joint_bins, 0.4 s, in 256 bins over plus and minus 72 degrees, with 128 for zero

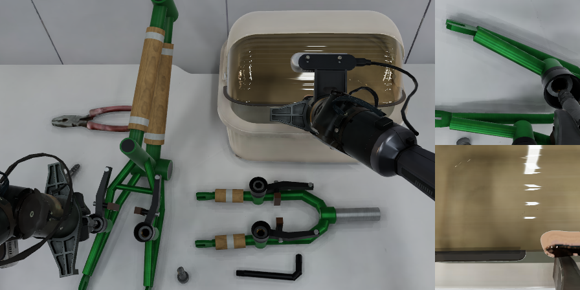R joints 31 111 -81 -42 35 61, 473 -129 192, 64 -1 -77, -3 -100 -1, 12. L joints -10 84 -40 0 29 -111, 293 257 145, 33 -7 -94, 93 20 31, 20. Camera -13 -8 852, 54 6 -84, 3 -100 -5

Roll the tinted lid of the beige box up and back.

126 132 109 140 139 111 31 128 128 128 128 128 128 23
